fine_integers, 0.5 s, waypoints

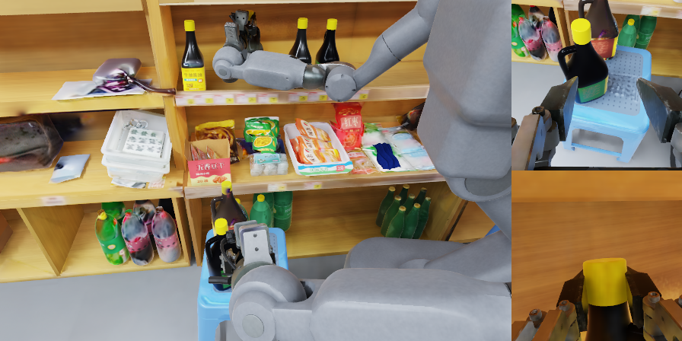R 554 -621 570, -13 -95 28, -99 14 0, 31. L 474 249 306, 23 -77 -59, -96 -29 0, 51. Camera 397 704 870, 8 -79 -61, -99 -10 -1
55397,-62050,57006,9151,-10505,12143,3127,47363,24875,30577,19284,-14338,9767,5127

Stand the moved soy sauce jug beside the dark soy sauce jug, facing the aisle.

55481,-61992,58704,9146,-10494,12155,0,47360,24875,30575,19294,-14344,9764,5226
